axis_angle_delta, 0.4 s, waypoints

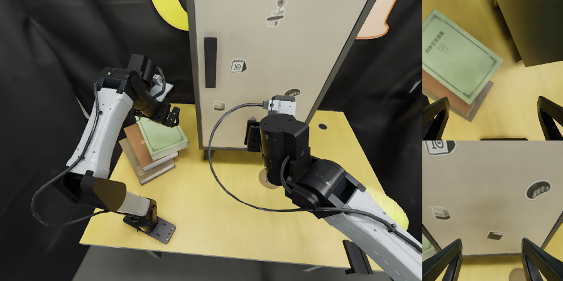R 274 22 422, 90 34 -25, 35 -94 -1, 64. L 269 352 310, 47 -1 -88, 0 -100 1, 98. Camera -111 1 781, 58 26 -77, 41 -91 0

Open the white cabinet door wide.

right position: -0.8 14.0 6.6; rotation: 0.37 -0.92 0.14 22.1; gripper: 6.4
